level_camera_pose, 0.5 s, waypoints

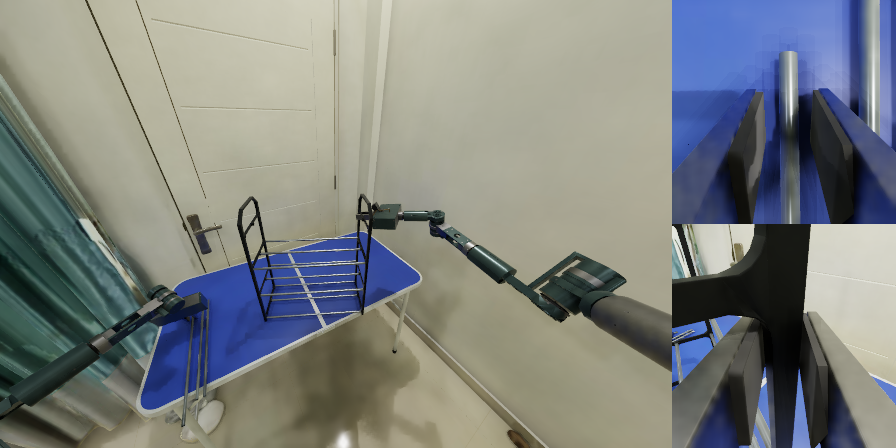R 100 340 706, -89 20 42, 42 0 91, 15. L -605 713 509, -21 91 36, 86 0 50, 19. Base. Camera 730, 0 47 88, 100 0 0
R525585426411520542542500591015 L349678377479591536586500550019 B500500500

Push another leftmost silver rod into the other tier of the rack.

R525585426411520541542501591010 L349679377479591537586500551018 B500500501
